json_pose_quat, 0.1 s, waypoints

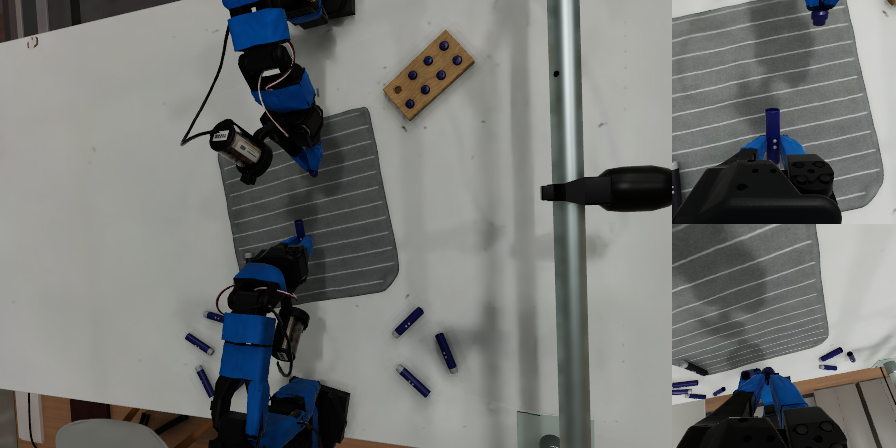R -37 -61 107, -8 68 -73, -99 5 16, 5. L -2 48 64, 1 -36 -93, -100 -4 0, 11. Camera -263 -25 665, 34 7 -94, -94 -1 -34
{"right": {"position": [-0.037, -0.061, 0.107], "rotation": [0.211, -0.620, 0.694, 0.300], "gripper": 0.005}, "left": {"position": [-0.002, 0.048, 0.064], "rotation": [0.130, 0.707, -0.682, 0.132], "gripper": 0.011}}

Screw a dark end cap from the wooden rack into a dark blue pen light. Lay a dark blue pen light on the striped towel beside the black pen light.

{"right": {"position": [-0.030, -0.059, 0.114], "rotation": [0.234, -0.621, 0.679, 0.314], "gripper": 0.000}, "left": {"position": [-0.006, 0.044, 0.068], "rotation": [0.128, 0.712, -0.678, 0.130], "gripper": 0.000}}
